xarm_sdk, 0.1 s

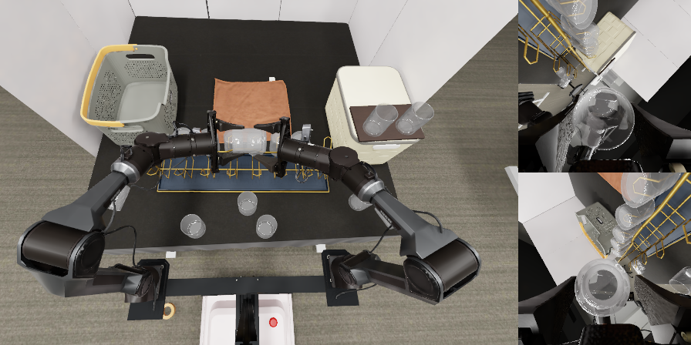R 327 -42 305, 48 81 -34, -59 2 -81, 83. L 332 13 308, 23 -94 -24, 68 -2 74, 66. Camera 0 0 850, 40 -6 -92, -5 -100 4
right.set_servo_cartesian([326.5, -42.2, 305.2, -112.8, 29.1, -42.5])
right.set_gripper_position(706)
left.set_servo_cartesian([332.1, 13.1, 308.0, 108.3, 39.0, 25.6])
left.set_gripper_position(565)

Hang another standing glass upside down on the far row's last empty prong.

right.set_servo_cartesian([331.3, -41.4, 308.2, -112.7, 29.0, -43.4])
right.set_gripper_position(475)
left.set_servo_cartesian([332.1, 13.3, 307.8, 108.4, 39.1, 25.7])
left.set_gripper_position(472)
